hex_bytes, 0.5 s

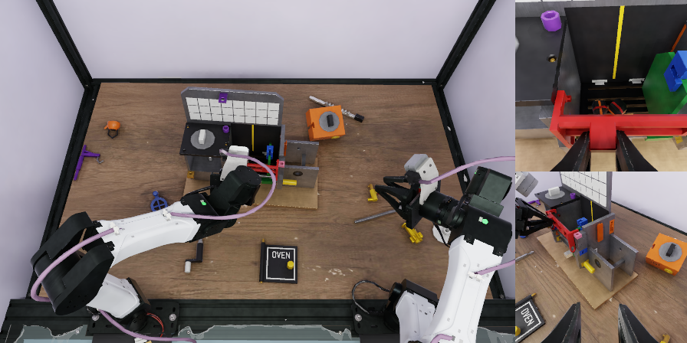R 268 712 392, -66 37 65, 70 0 71, 23. L -42 824 493, 12 51 85, 99 -2 -13, 16. Camera 979, 1 86 51, 100 -1 0

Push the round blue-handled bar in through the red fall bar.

800800800800800800C4F84786E8517D980D806FFF
